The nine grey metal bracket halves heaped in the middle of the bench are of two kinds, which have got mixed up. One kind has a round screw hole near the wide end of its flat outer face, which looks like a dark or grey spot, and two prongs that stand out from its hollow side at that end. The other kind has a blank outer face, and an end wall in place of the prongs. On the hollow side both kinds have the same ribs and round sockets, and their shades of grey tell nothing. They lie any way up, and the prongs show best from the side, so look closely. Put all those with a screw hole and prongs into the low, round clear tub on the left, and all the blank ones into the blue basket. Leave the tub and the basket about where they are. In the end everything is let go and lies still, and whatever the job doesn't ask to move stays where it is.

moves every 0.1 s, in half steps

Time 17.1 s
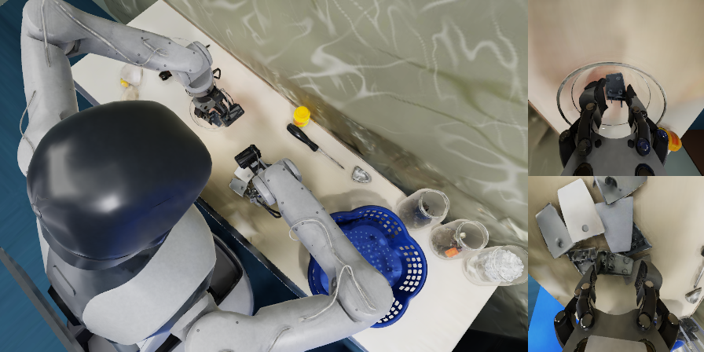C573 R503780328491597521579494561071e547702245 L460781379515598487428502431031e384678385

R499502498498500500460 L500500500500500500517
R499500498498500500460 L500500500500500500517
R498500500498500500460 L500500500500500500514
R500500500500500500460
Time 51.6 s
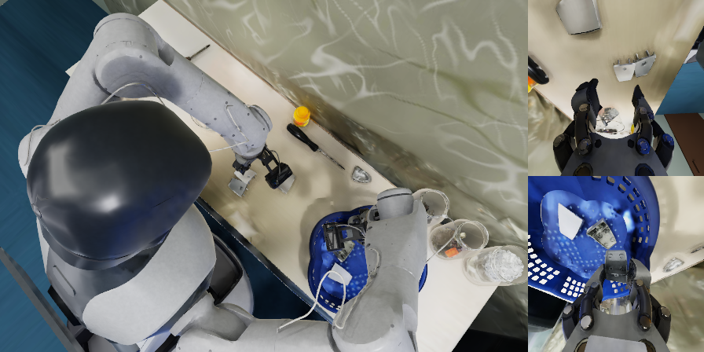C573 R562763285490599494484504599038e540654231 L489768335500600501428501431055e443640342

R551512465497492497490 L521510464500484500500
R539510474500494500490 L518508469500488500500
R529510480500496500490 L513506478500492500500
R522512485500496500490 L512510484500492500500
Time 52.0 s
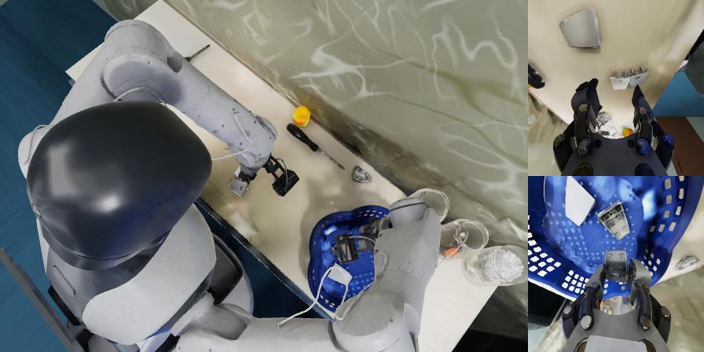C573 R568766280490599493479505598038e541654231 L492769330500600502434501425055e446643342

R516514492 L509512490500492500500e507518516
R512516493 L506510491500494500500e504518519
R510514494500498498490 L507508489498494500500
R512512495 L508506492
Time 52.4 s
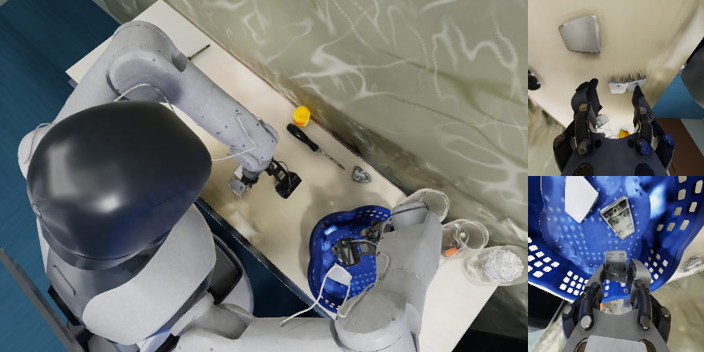C573 R570768279491599493477505597038e541656232 L493771328500600502438501422055e447645344

R512510495500498500490 L506506493500496500500
R512510495 L506508493500494500500
R509508496 L505506495e503514513
R507504497 L505504497e501510515
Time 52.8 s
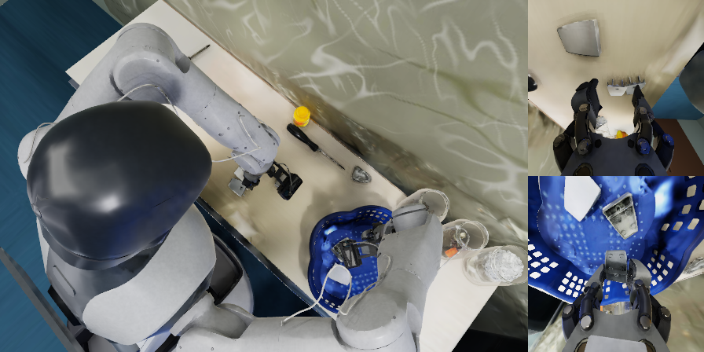C573 R571770278490599493476505597038e542657232 L494773327500600502440501420055e448647344

R506502499 L504500499
R506500499
R504500499
R504500501
R506500501
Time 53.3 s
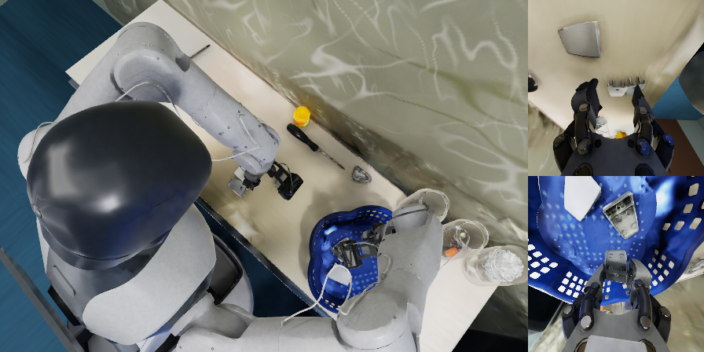C573 R571770278490599493476505597038e542657232 L494773327500600502440501420055e448647345

R504500501
hold
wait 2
R500516500 L500516500
R500534500 L502530500
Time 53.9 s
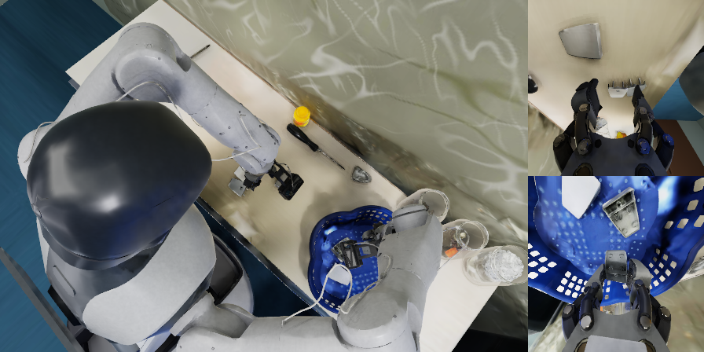C573 R572772278491599493476505597038e543659233 L495774327500600501440501420055e449648345

R498548500 L500542502
R498552500 L499544504
R498534500 L497528503e506528520
R496522499 L490520506e498522526
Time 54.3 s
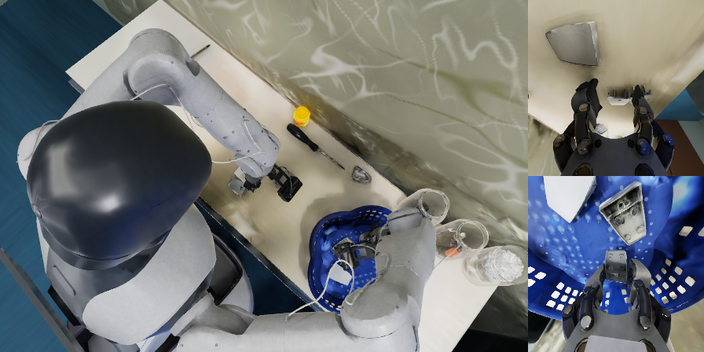C573 R571780278491599492476505597038e545663234 L494781328500600502440502420055e451654347

R500520502 L486520507
R498514500 L479516511
R498506500 L474508514
L478502515
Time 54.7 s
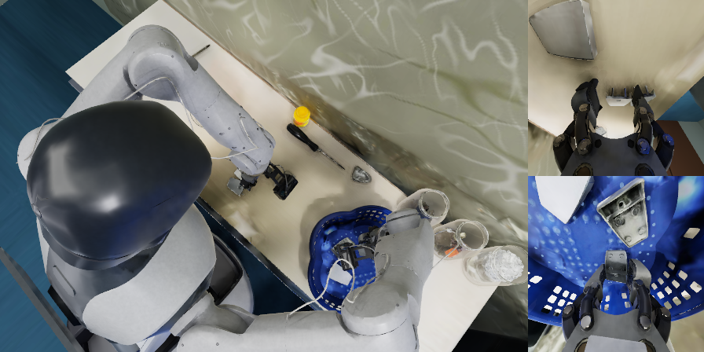C573 R571782278491599492476505597038e545665235 L491783330500600501440501420055e450655350

L483500512
L487500511
L488500509
L488500509
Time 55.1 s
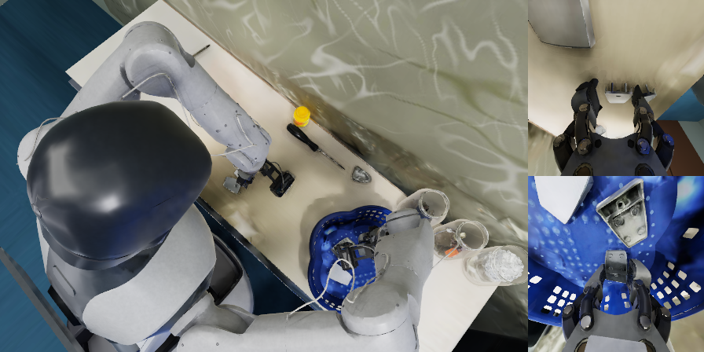C573 R571782278491599493476505597038e545665235 L489783331500600501440501420055e449654351

L488500509e490500514
L488500509e490502514
L491502504
L494502499
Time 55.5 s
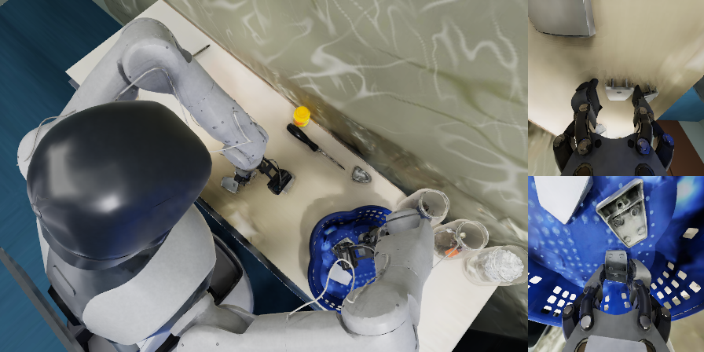C573 R571782278491599493476505597038e545665235 L488783333500600502440501420055e447654353

hold
hold
R500500500500498500518 L498500500502500500460
R500500500500498500518 L498502500502500500460
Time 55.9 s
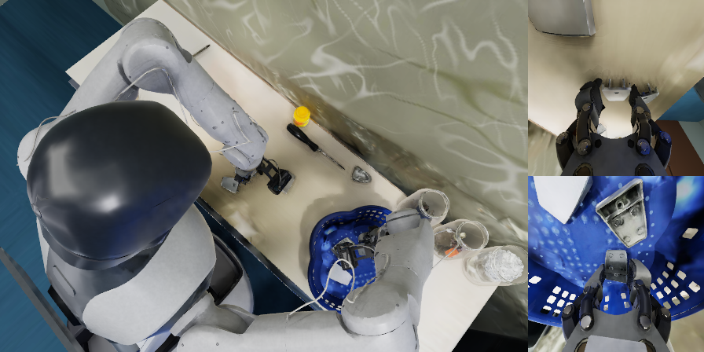C573 R571782278491599493476505597045e545665235 L487783333500600502440502420043e447654353

R500500500500500500515 L499500498500500500460
L499500498500500500460
L498500500500500500460
L498500500500500500460
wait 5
R500470500500496500505 L500472500
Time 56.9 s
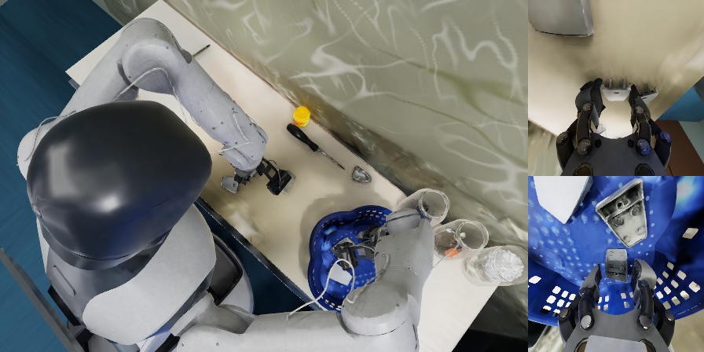C573 R571782278490599493476505597054e545663235 L487782333500600502440501420043e446653353

R500438500500492498505 L500444500
R490408516501482496500 L493420523499496498490
R473396527503476497500 L477412544499494496490
R457426541503476495500 L470436559501492496490e419460540
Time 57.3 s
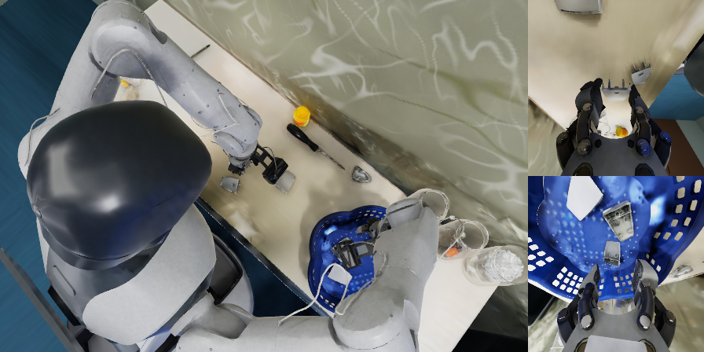C573 R567766281492599492464504593058e540654233 L483768338501600501442501419043e437644355

R450462548503480495500 L465462560501494496490e428482543
R441482548500480498500 L462474557499494498490
R464488531500488498500 L477482538
R466494531500488498500e496498509 L478488540500496498490
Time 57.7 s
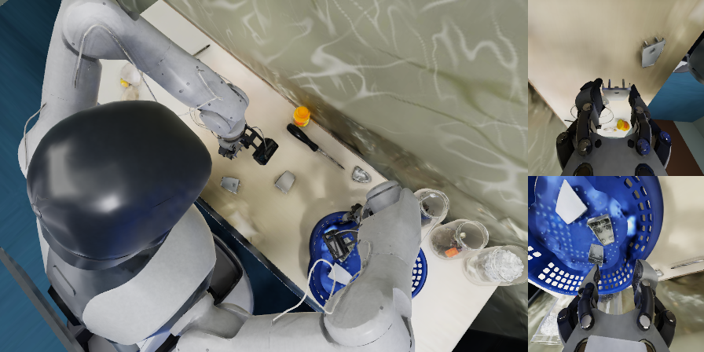C573 R559762288495600493455504589058e537650235 L478764346502600501445502417043e426641361

R454502538500484498500 L468492550499496498490
R439504549502482499500 L461490563499492498490
R458504531500488498500 L474494541e455504524
R458504531500486498500 L476496542500496498490e455508526
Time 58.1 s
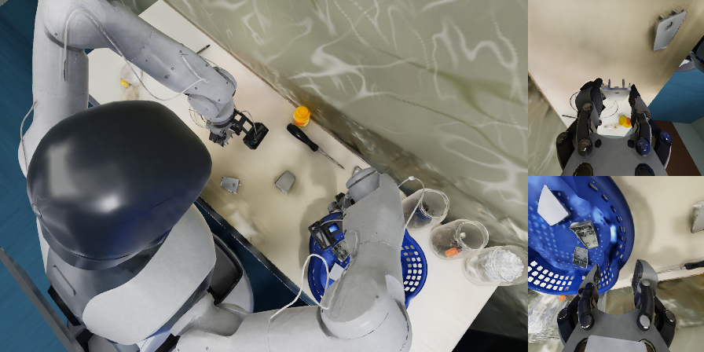C573 R550762296497600493446504584058e536650240 L471762356503600500447502415043e416640366

R452506538500484498500 L468498550499496498490
R438506547500482498500 L459498560499494498490
R460504532500488498500 L474498541
R458506531500486500500 L476498540500494498490
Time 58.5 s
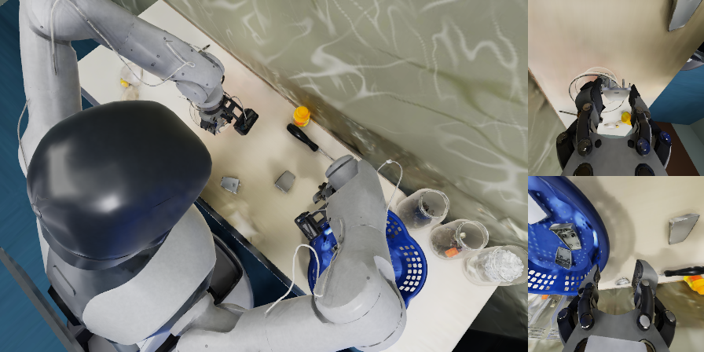C573 R541763303499600494438504579058e535650246 L465762365504600499449502414043e407642369

R452506538500484498500 L470498548
R440506547500482498500 L461498559499494498490e442516521
R458506531500488498500 L478498542499494498490e457516517
R460508532500486498500 L484500531
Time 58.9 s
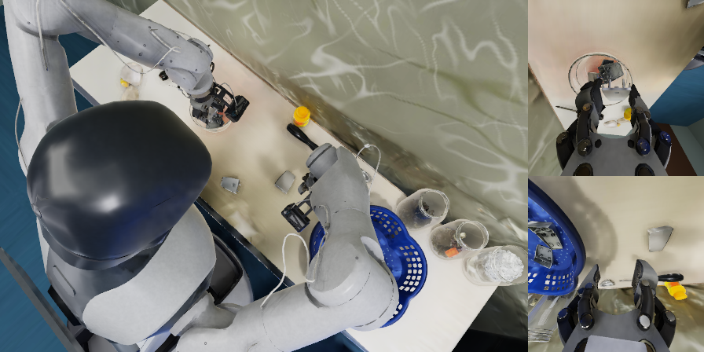C573 R532764310500600495431504572058e532651252 L459762373505600498451501413043e399644372

R452510538500484498500 L485498527
R441510548500482498500e486514542 L482498533500496498490
R462508532500488498500 L490498524
R464512531502488499500 L497498514
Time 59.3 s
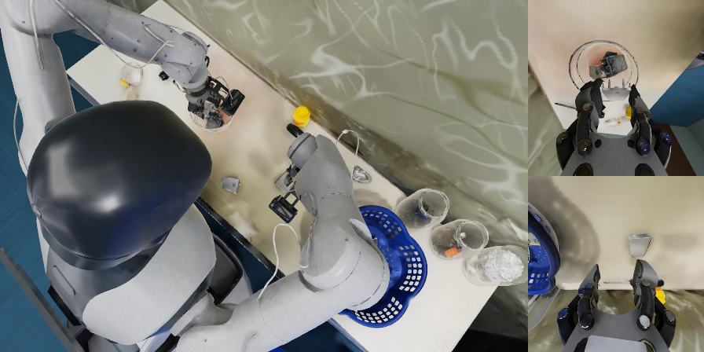C573 R523766318502600495425504565058e530653259 L456762377506600498452501412043e396644373

R464516533502488499500 L503498507
R460516532500486498500 L503498507
R469514526500488498500 L501500504
R477512521500492498500 L501500504
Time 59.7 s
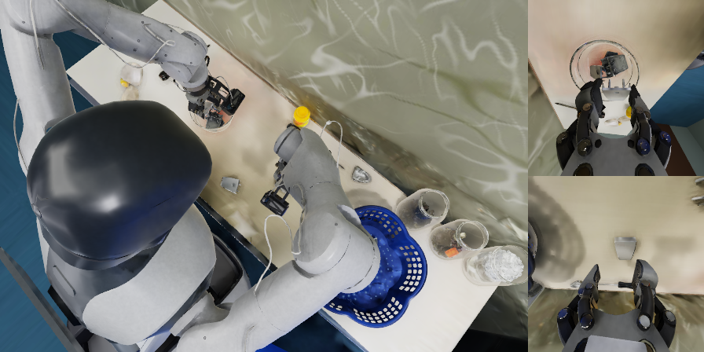C573 R517769323503600496420505560058e528655264 L456762377506600498453501412043e396644373

R487506513 L501500504
R489510510500496498500
R492512508500496498500
R490514506500494500500
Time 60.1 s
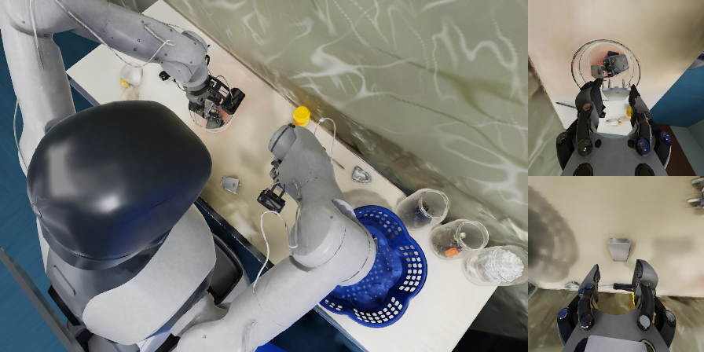C573 R515771325504600496418505557058e527657267 L457762378506600498453502412043e396644373

R494512507
R495512505500496500500
R495512505
R494512507500496498500
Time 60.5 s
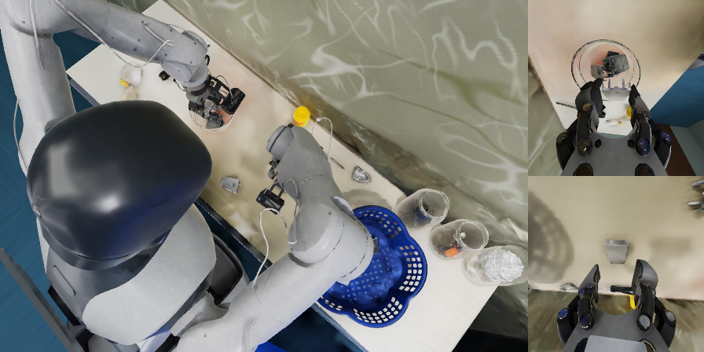C573 R514773325504600496417505556058e526658268 L457762378506600498453502412043e396644373

R497508505
R498504501
hold
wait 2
R500514500 L500510508
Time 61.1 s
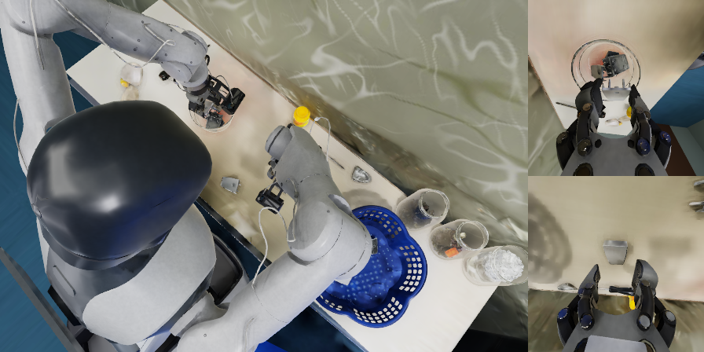C573 R513774326504600497417505555058e526659269 L457762378506600498453502412043e396645373

R499528498 L500522518
R499524496 L499518514
R501520496 L499518506
R502520500 L500518500
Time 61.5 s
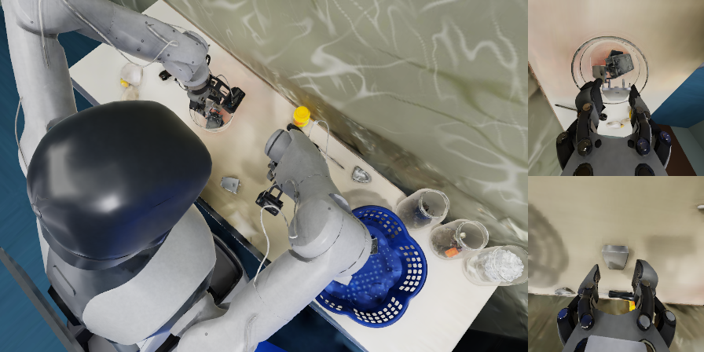C573 R513778325504600497417505555058e527661271 L456766380506600498453501412043e397647374

R500522498 L500520500
R500520498 L502516500
R500516500 L502512500
R500514500 L502510500
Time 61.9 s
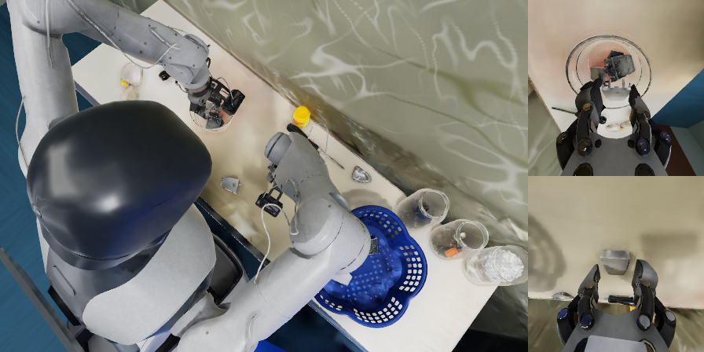C573 R513782325504600497417505555058e527664272 L456769381506600498453501412043e398648375

R500512500 L502510499
R502514500 L504510499
R502512500 L504508499
R502506500 L504504501
